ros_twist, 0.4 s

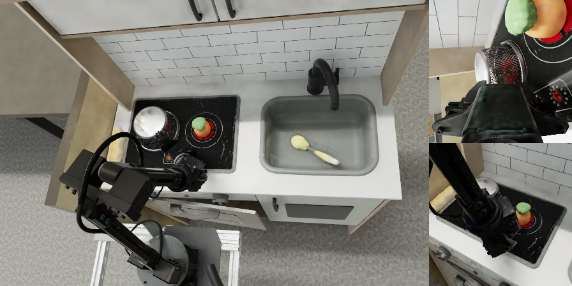R 260 40 50, 66 62 -43, -31 -29 -90, 36. Camera -9 -250 737, 35 23 -91, 6 -97 -23

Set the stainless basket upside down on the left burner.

twist: {linear: {x: -0.014, y: -0.013, z: -0.007}, angular: {x: -0.19, y: 0.19, z: 0.02}}
gripper: {position: 0.036}
